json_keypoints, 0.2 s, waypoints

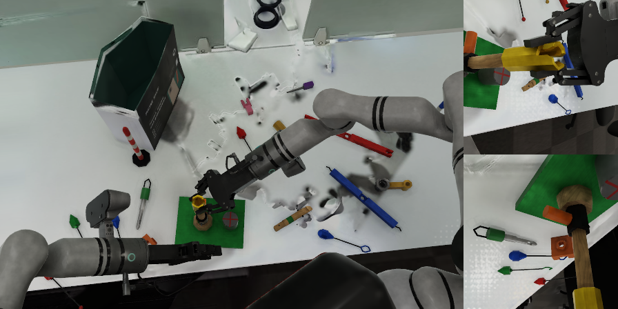R 339 -21 178, 12 86 -49, -99 13 -1, 25. L 241 21 222, -35 -71 -61, -26 -55 79, 30. Camera 124 49 1017, 30 -20 -93, -57 -82 0
{"right": {"points": [324.3, -124.9, 236.7, 361.4, -24.2, 178.4, 316.8, -18.2, 177.8]}, "left": {"points": [282.4, 106.0, 295.6, 233.9, 7.1, 241.9, 247.2, 34.8, 202.2]}}

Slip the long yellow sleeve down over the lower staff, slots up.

{"right": {"points": [323.8, -124.4, 224.3, 359.4, -23.6, 165.9, 317.8, -17.9, 165.5]}, "left": {"points": [282.5, 107.0, 295.9, 234.8, 7.4, 242.5, 248.2, 35.9, 202.0]}}
